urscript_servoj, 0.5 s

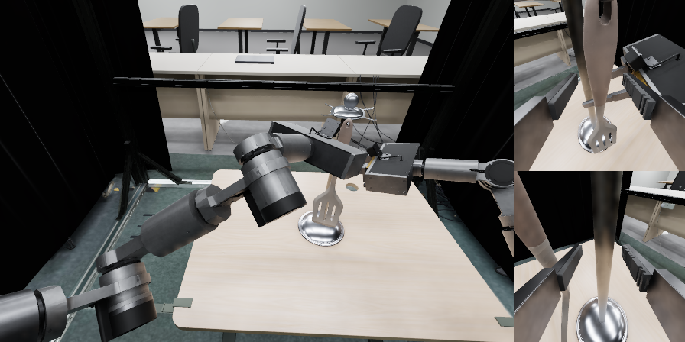R joints 148 -57 -111 -77 88 67 -37, 660 -201 258, 55 78 -32, 82 -58 -1, 43. L joints -139 -123 152 -81 5 72 -36, 606 -183 338, 68 -61 -40, -67 -74 -1, 48. Torso joints 453. Base. Head 0 38. Camera 138 1 624, 80 0 -61, 1 -100 1
servoj([2.5830, -1.0016, -1.9358, -1.3459, 1.5407, 1.1698, -0.6400]) # right
rq_move(135) # right
servoj([-2.4225, -2.1468, 2.6449, -1.4074, 0.0919, 1.2552, -0.6284]) # left
rq_move(121) # left
set_torso([0.453])
set_base([0.000, 0.000, 0.0000])
set_head([0.0003, 0.6611])

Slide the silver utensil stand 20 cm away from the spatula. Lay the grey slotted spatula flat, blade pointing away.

servoj([2.5832, -1.0133, -1.9389, -1.3366, 1.5332, 1.1647, -0.6428]) # right
rq_move(134) # right
servoj([-2.4315, -2.1606, 2.6363, -1.3722, 0.0927, 1.2409, -0.6345]) # left
rq_move(123) # left
set_base([0.000, 0.000, 0.0003])
